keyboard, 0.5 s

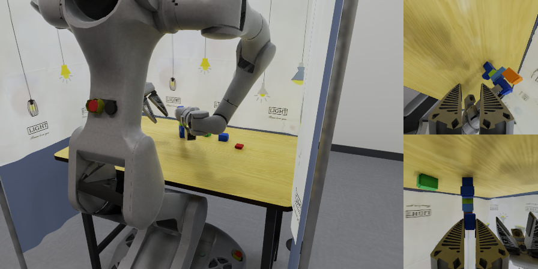R -94 395 1263, -26 16 95, -97 -2 -26, 32. L -188 405 1211, 56 79 -25, 65 -23 73, 58. Camera 529, 0 38 93, 100 0 0

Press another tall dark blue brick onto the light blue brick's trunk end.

R> d2 f5 s1 x32
